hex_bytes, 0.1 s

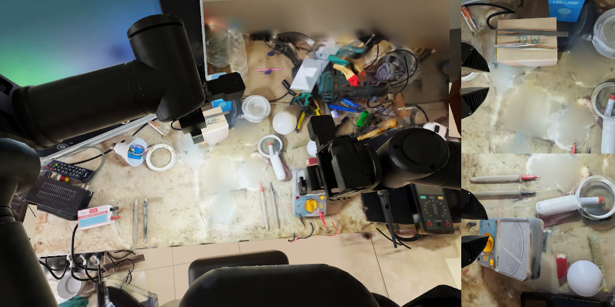R 206 636 125, 0 100 0, 99 0 11, 19. L -91 599 266, 1 100 0, 33 -1 -94, 19. Camera 777, 0 94 33, 100 0 0

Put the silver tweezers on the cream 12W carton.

800800800800800800CBD7F580D800800800800CB3
